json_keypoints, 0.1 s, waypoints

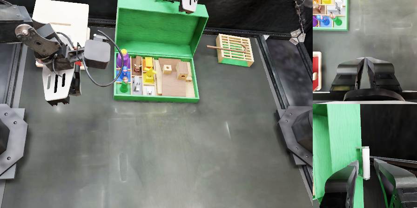R 361 5 210, 46 41 -79, 87 -1 50, 25. L 67 237 153, 0 -38 -93, -100 0 0, 0. Camera -260 191 700, 46 -21 -86, -10 -98 19
{"right": {"points": [306.2, -43.9, 304.5, 341.7, 5.3, 198.5, 380.9, 4.7, 221.0]}, "left": {"points": [67.1, 282.1, 264.5, 57.5, 236.7, 153.4, 77.5, 236.6, 153.5]}}

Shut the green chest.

{"right": {"points": [307.4, -42.7, 301.4, 343.9, 6.7, 196.0, 382.1, 5.4, 217.8]}, "left": {"points": [66.9, 282.0, 264.7, 57.3, 236.6, 153.5, 77.3, 236.6, 153.6]}}
